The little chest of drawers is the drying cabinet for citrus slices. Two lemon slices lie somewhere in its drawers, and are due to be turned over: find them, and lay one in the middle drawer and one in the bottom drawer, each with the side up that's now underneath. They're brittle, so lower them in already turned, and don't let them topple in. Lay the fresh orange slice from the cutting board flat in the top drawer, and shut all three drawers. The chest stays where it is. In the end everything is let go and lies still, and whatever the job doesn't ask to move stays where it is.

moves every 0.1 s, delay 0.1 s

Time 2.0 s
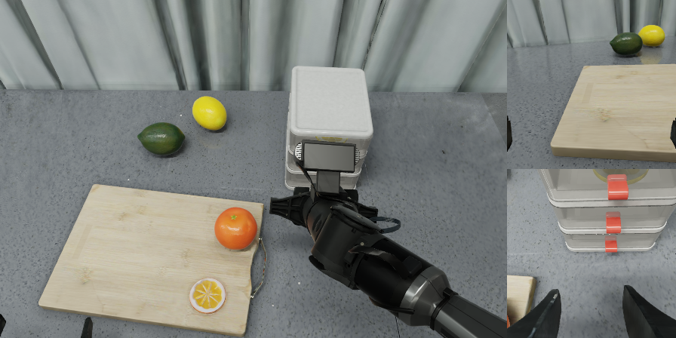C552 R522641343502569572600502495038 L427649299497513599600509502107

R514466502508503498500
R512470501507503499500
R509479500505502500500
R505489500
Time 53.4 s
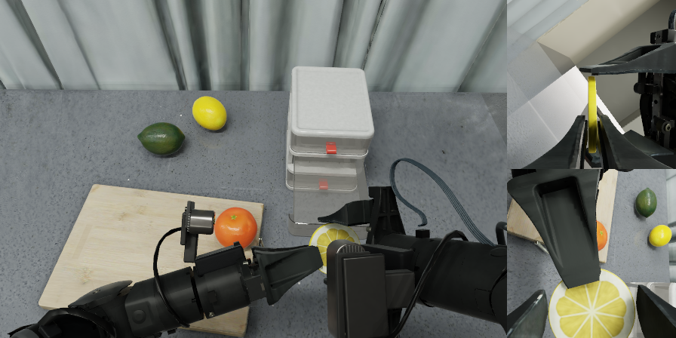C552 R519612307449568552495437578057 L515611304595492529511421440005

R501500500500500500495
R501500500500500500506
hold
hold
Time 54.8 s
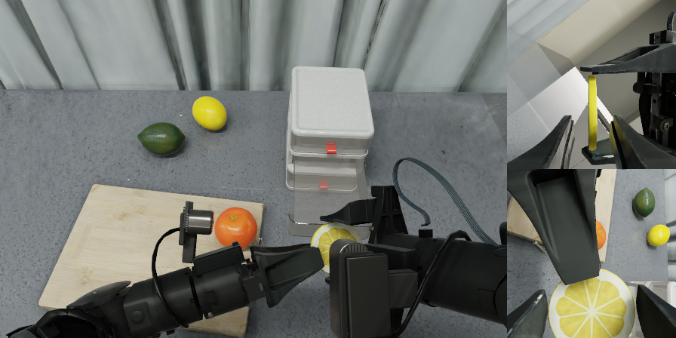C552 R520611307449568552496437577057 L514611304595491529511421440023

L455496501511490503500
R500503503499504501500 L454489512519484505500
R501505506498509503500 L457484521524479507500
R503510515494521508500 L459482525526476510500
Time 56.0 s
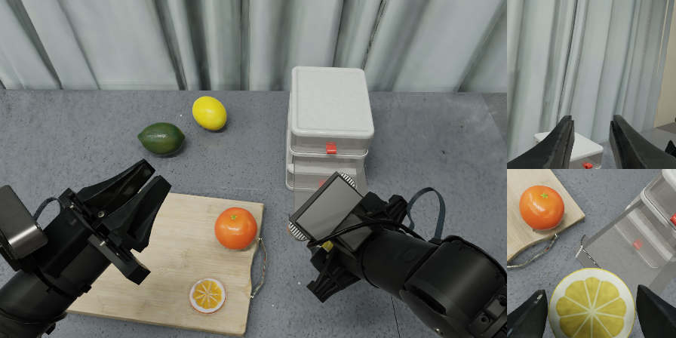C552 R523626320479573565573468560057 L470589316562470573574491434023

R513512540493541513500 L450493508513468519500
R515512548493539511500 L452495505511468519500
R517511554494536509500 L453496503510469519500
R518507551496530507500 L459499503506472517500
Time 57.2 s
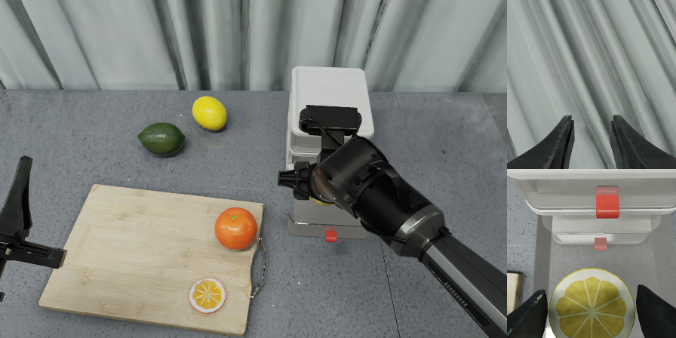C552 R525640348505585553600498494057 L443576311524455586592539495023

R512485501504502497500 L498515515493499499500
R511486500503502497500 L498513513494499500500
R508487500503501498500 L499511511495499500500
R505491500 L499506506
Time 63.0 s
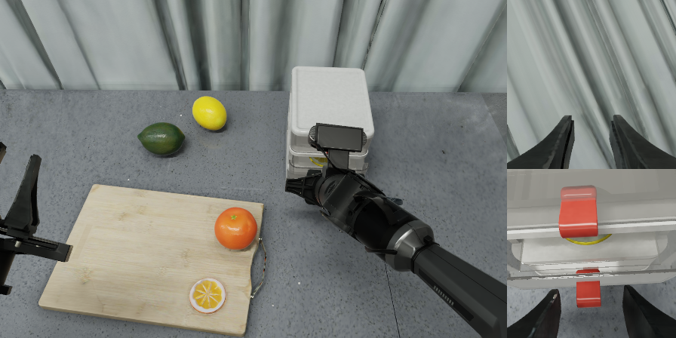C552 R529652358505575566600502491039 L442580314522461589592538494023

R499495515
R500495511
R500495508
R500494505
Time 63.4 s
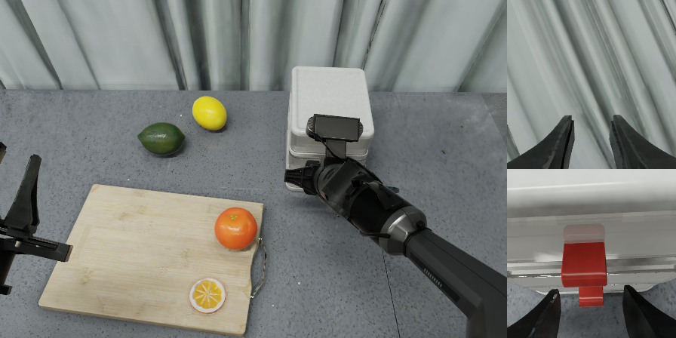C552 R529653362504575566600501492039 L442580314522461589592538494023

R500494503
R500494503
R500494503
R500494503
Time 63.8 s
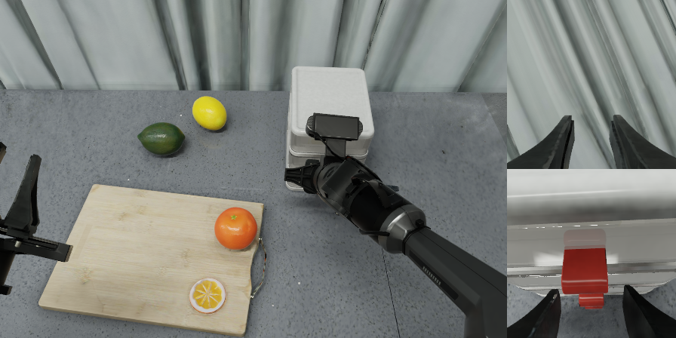C552 R529652363504575566600501492039 L442580314522461589592538494023

R500495502
R500497501
R500497501
R500498501
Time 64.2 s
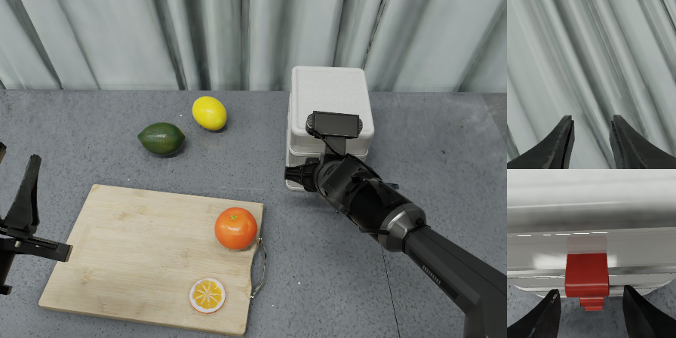C552 R529652363505575566600501492039 L442580314522461589592538494023

R500498501
R499499493
R499500485
R498490471501500501500
R497479461502500501500
R498468469503500501500
R500463480503501500500
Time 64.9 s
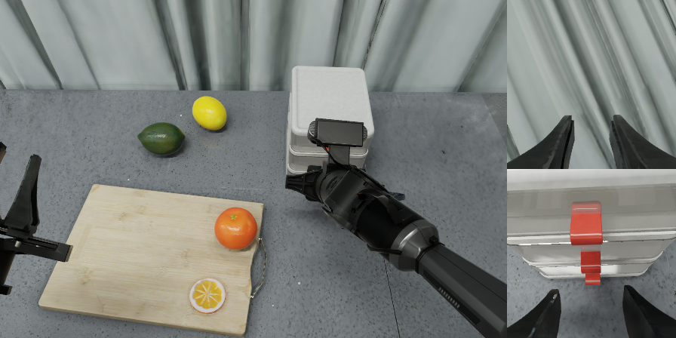C552 R528647355504573568600502493039 L442580314522461589592538494023

R502473490
R501481493
R499492495
R498499496
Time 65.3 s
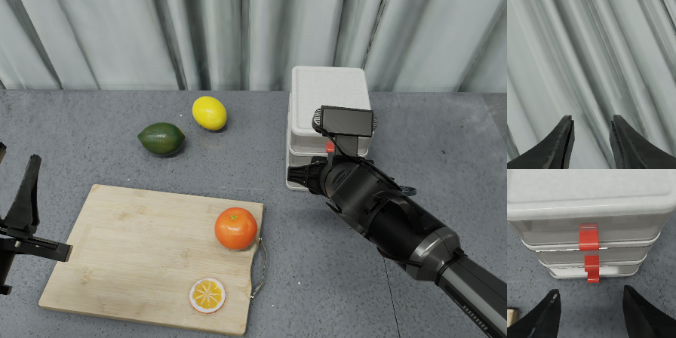C552 R529637352505571570600502492039 L442580314522461589592538494023

R498502496
R498502497
R498503497
R498503497
R498502497
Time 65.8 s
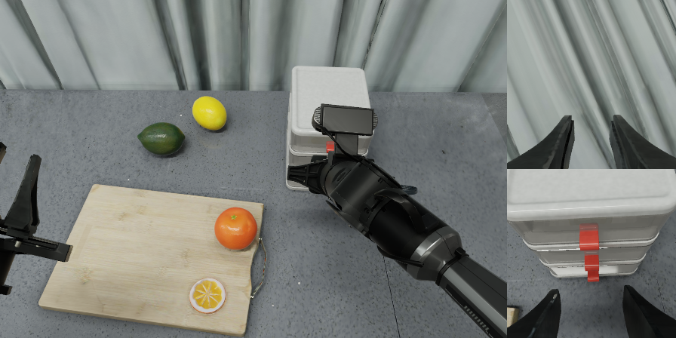C552 R529637352505572570600501492039 L442580314522461589592538494023

R499502498
R500502499
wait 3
R501503504498500500500
R502505510497500500500
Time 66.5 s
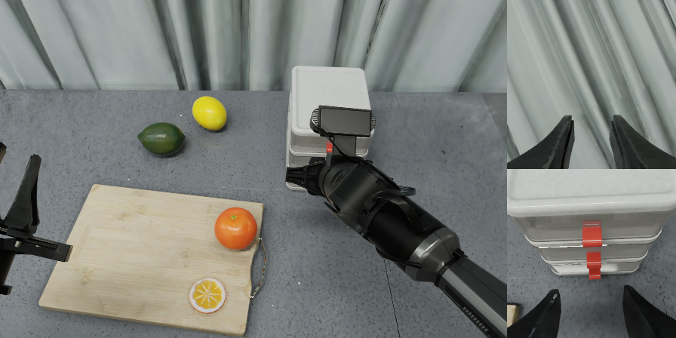C552 R528637352504572569600501492039 L442580314522461589592538494023

R503506519495499500500
R504509527494499499500
R503508525495499499500
R502505520
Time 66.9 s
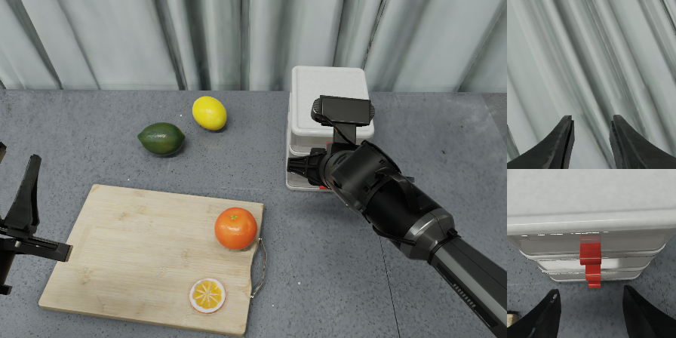C552 R529638357504575566600501493039 L442580314522461589592538494023

R501501514
R500499510
R500499507501500500495
R500499505501500500495
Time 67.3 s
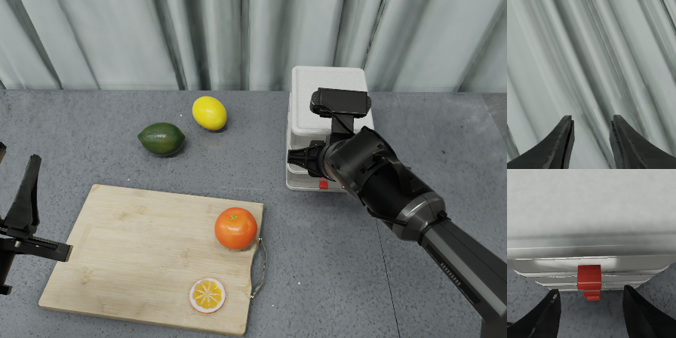C552 R529640360504577564600501493038 L442580314522461589592538494023

R501499504501500501492
R501498504501500501492
R501498504501500501495
R500498504
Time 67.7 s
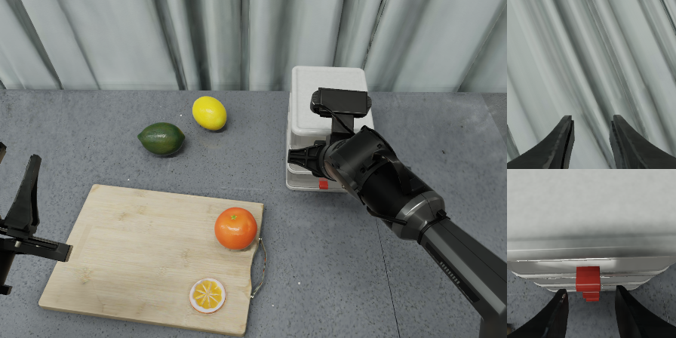C552 R530640361504577564600500493028 L442580314522461589592538494023

R499498503
R498499502
R498499501
hold
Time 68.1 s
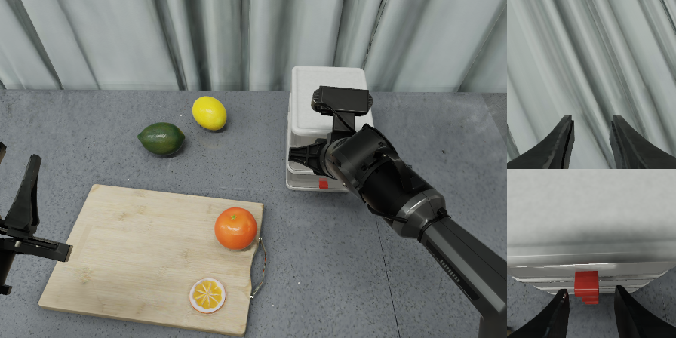C552 R530640361504577564600501493027 L442580314522461589592538494023

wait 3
R499500500
R498500500
R498500500500500500495
R498500500500500500495
R499500499500500500495
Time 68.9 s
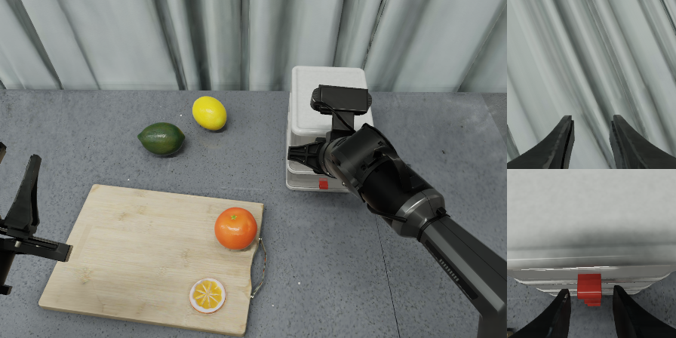C552 R529639362504576564600501493024 L442580314522461589592538494023

R499500499500500500495
R499500499500500500495
R499500499500500500495
R499500499500500500495
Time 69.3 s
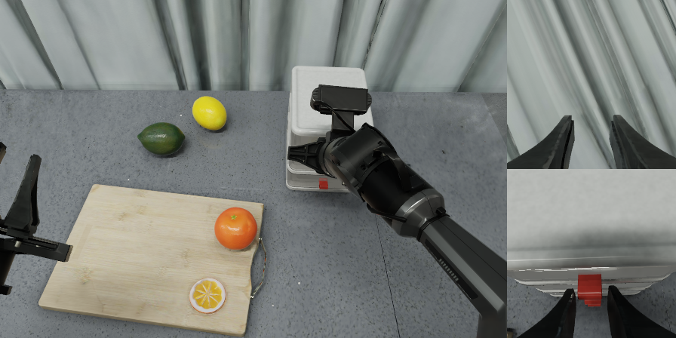C552 R529639362504576564600501493017 L442580314522461589592538494023

R499500499500500500495
R500500499500500500495
R500500499500500499495
R499500499500500500495
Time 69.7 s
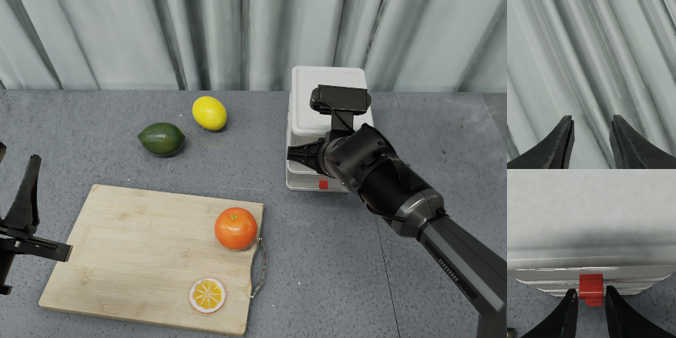C552 R529639362503576564600501493015 L442580314522461589592538494023

R500500496500500500509
R501501493
R500501485
R500502479
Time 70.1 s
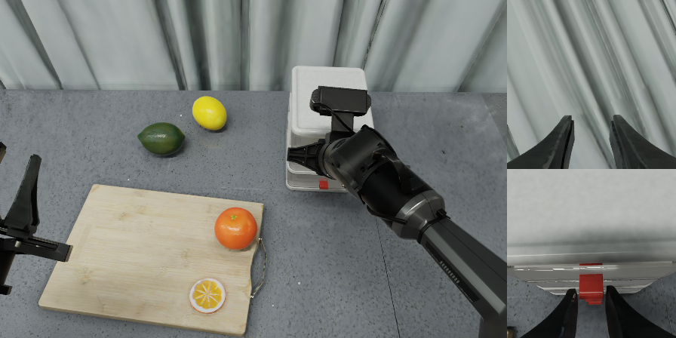C552 R529639361503576565600501493015 L442580314522461589592538494023

R500502475
R500502474
R500502477
R500503480
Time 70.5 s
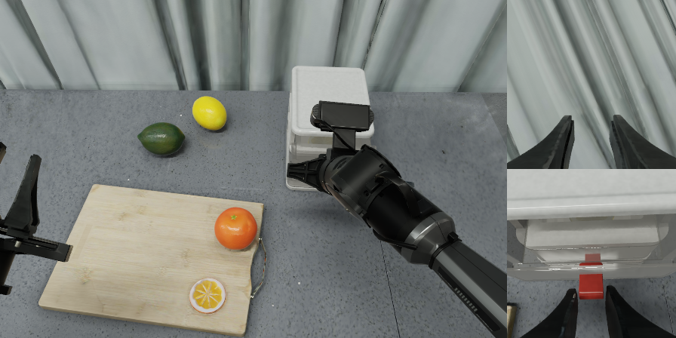C552 R529639353504576565600501493015 L442580314522461589592538494023

R500502486
R500502490
R500502495
R500502497
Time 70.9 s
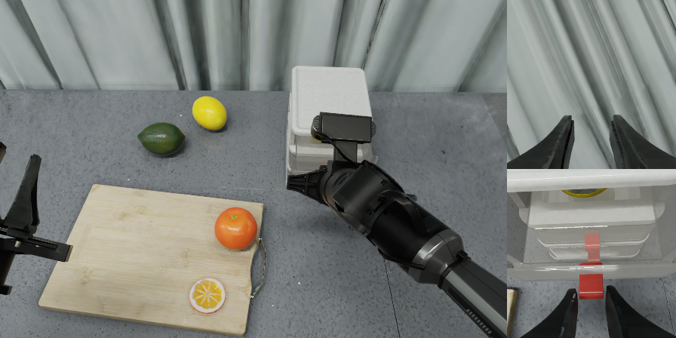C552 R528639348503576565600501493015 L442580314522461589592538494023

R500502498
R501502499
R501502499
R501502499
R501502499
R501502499
hold
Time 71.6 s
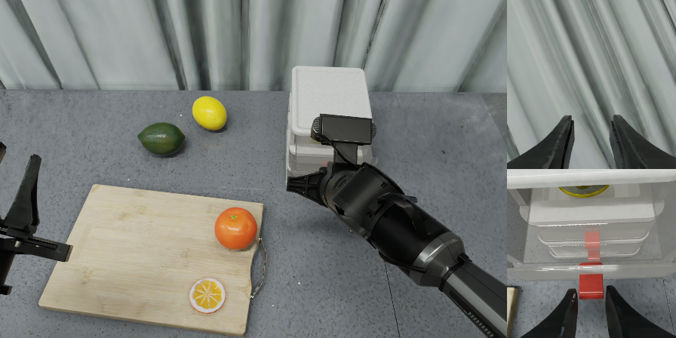C552 R528639348503576565600502493015 L442580314522461589592538494023

hold
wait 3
R500502500499500499517
R500502500499500499517
R500501500499501499509
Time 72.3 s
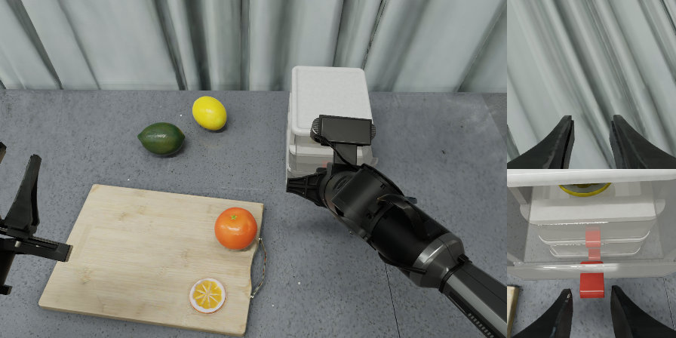C552 R528640348503576565600502493026 L442580314522461589592538494023

hold
hold
hold
R500491500
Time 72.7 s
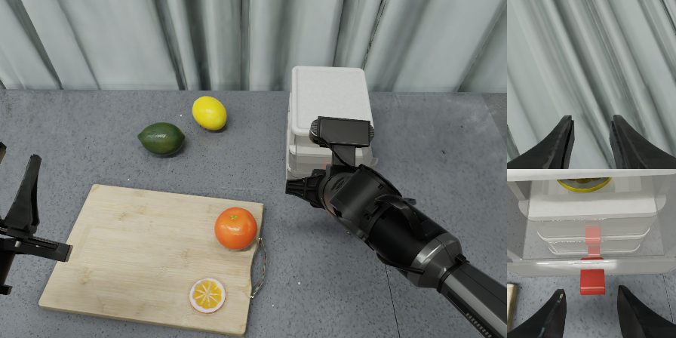C552 R528640347504577564600501493031 L442580314522461589592538494023

R500485498
R501474496499499500500
R500466494
R501464502493499501500
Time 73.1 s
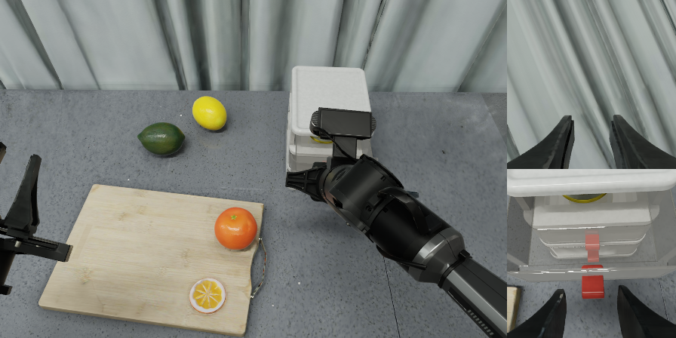C552 R528635347505577564600500492031 L442580314522461589592538494023

R502467511489499501500
R503483521491499501500
R503500526493499500500
R501513523497499500500
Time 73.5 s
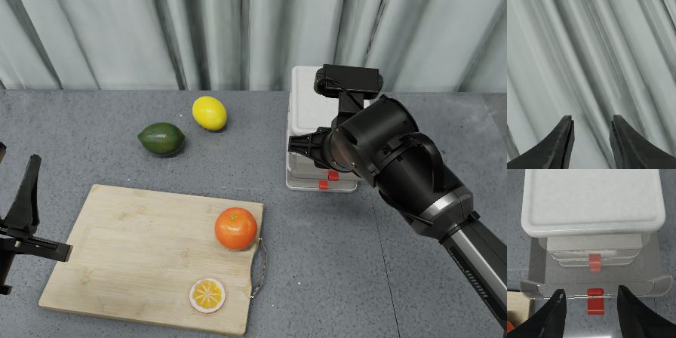C552 R528625352504582558600501492031 L442580314522461589592538494023

R500518518
R499518513
R498516511
R499511508
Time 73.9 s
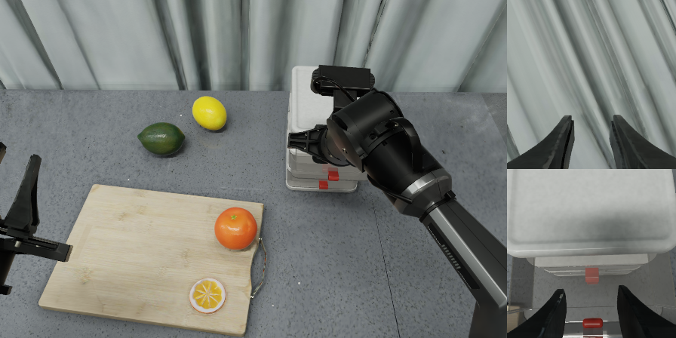C552 R529632358505583555600499492031 L442580314522461589592538494023

R499506506
R499501504
R499498503
R500497497
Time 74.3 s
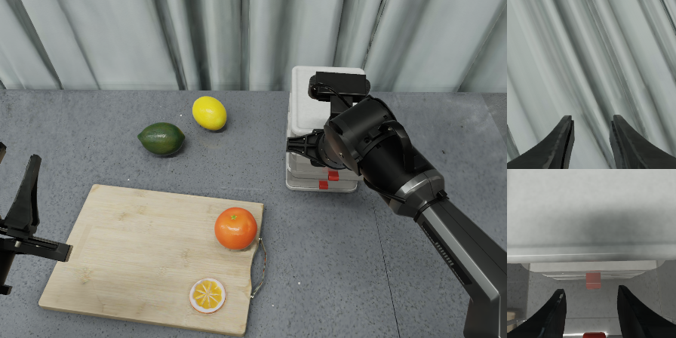C552 R529635359505583555600499493031 L442580314522461589592538494023

R500497492
R499497479
R498495468
R497494462
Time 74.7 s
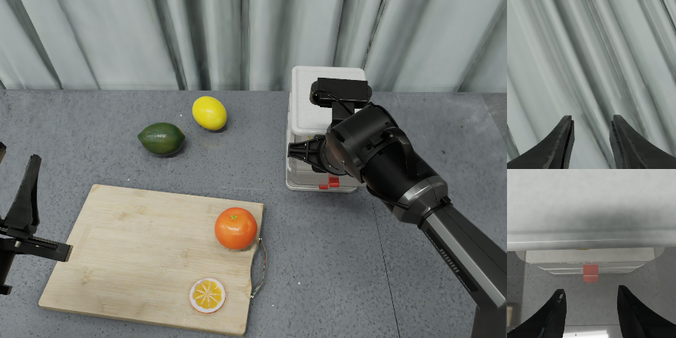C552 R529636356505584555600499493031 L442580314522461589592538494023

R497494460
R497495465
R498496470
R499497479
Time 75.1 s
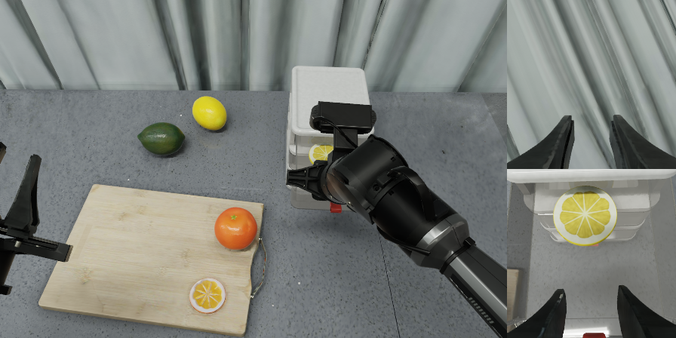C552 R528635344504583555600500493031 L442580314522461589592538494023

R499498485
R499499492
R500500496
R500500498
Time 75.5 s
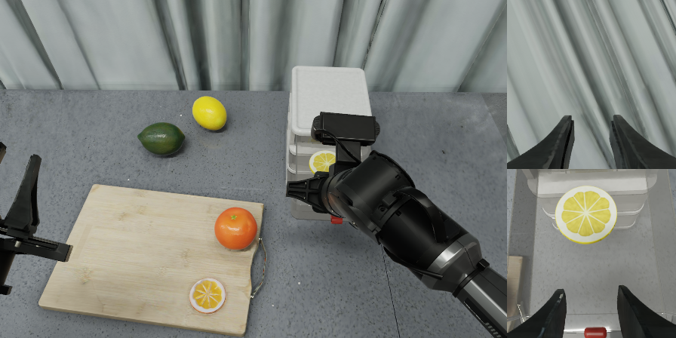C552 R527634339504583556600501493031 L442580314522461589592538494023

hold
hold
hold
hold
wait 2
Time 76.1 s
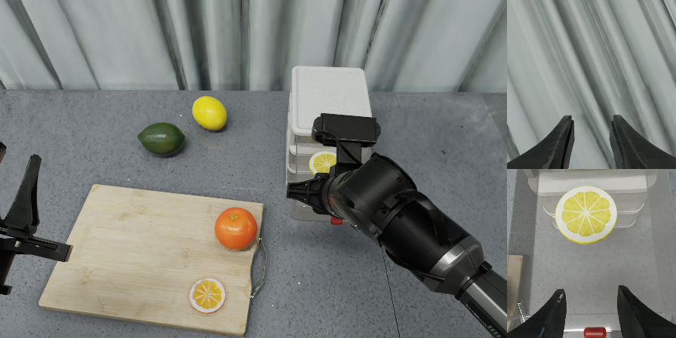C552 R527634339503583556600501493031 L442580314522461589592538494023

hold
R500500504499499500532
R500500507499499499532
R500499517498498499519
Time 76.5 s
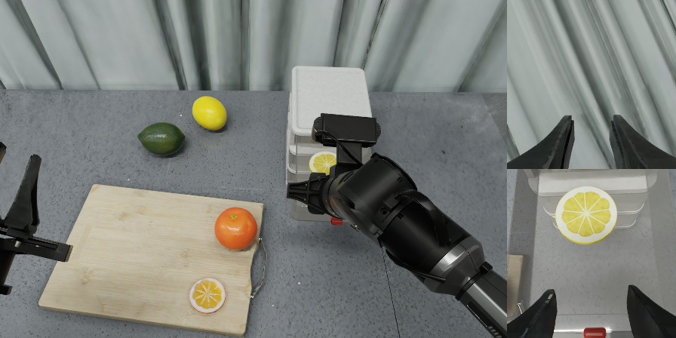C552 R527634339503583556600501493052 L442580314522461589592538494023

R499499526497497498500
R500501531495496498500
R500502532494496497500
R500505529494495497500
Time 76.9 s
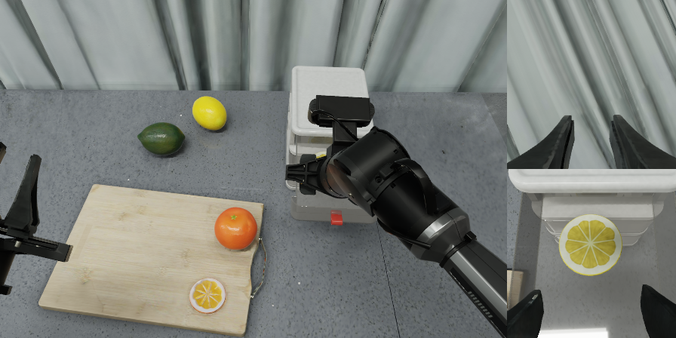C552 R527633347503584555600499497063 L442580314522461589592538494023

R500508526494495497500
R500508521495495498500
R500507518495496499500
R500503512496497500500
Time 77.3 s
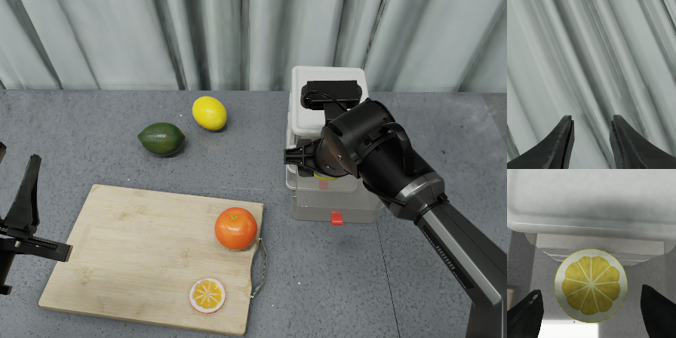C552 R528637356504587550600495502063 L442580314522461589592538494023

R500500508497498501500
R500497503
R500495500
R500495499
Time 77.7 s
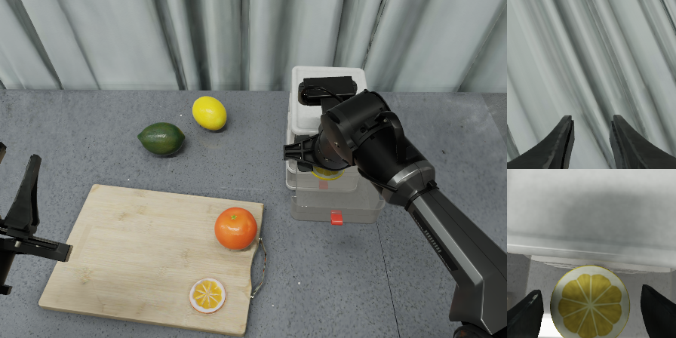C552 R528639359504588547600494504063 L442580314522461589592538494023

R500495499
R500495499
R500496499
R500497499
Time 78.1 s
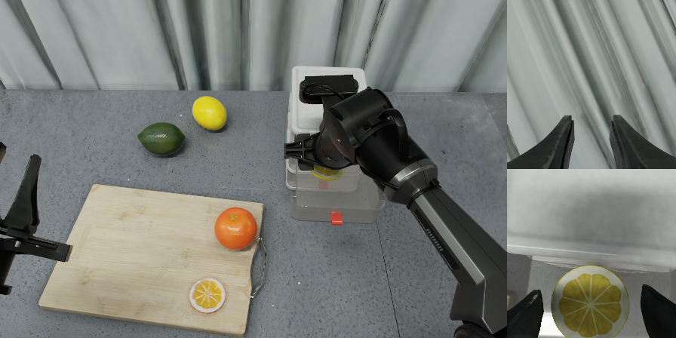C552 R528638359502588547600495504063 L442580314522461589592538494023

R500498500
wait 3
R500500500
R500502500
R499505500
R499507501
R499507501
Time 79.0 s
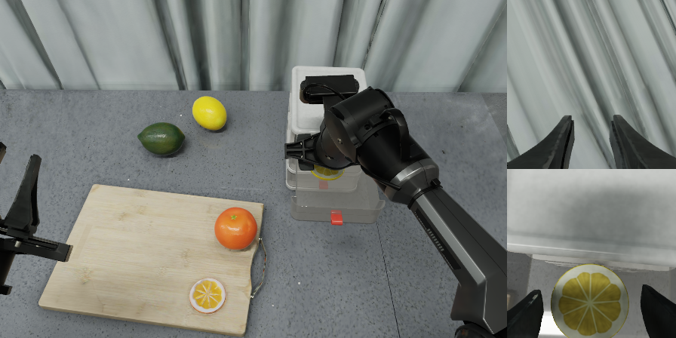C552 R528638359502589546600495504063 L442580314522461589592538494023

R498505502
R499504501
R499503501
R499502501
